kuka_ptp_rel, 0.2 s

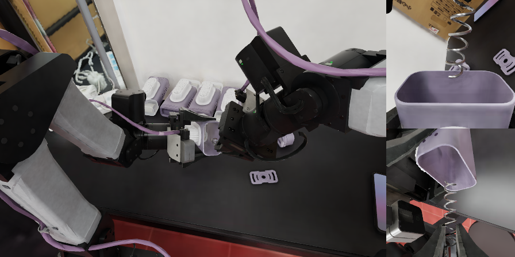R joints 42 73 54 -40 -17 52, 199 21 183, 17 55 -82, -3 -82 -56, 9. L joints -3 93 19 43 69 82, 266 56 128, 25 -95 -19, -62 -1 -78, 72. Camera -81 0 562, 64 17 -75, 16 -98 -8

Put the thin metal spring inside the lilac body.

R: PTP_REL {A1 1.75, A2 4.23, A3 1.49, A4 0.44, A5 3.35, A6 -4.31}
R: GRIP(0.0)
L: GRIP(31.0)
